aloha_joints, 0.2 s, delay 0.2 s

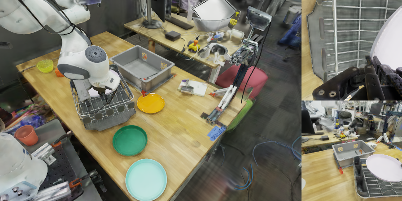R joints -9 4 27 -151 59 157 -26, 414 167 195, 7 41 -91, 20 89 41, 7. Camera 200 -510 822, 44 55 -71, 78 -62 0
[-0.160, 0.065, 0.479, -2.643, 1.025, 2.744, -0.445, 0.08]

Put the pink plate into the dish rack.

[-0.159, 0.081, 0.480, -2.625, 1.054, 2.767, -0.465, 0.00]
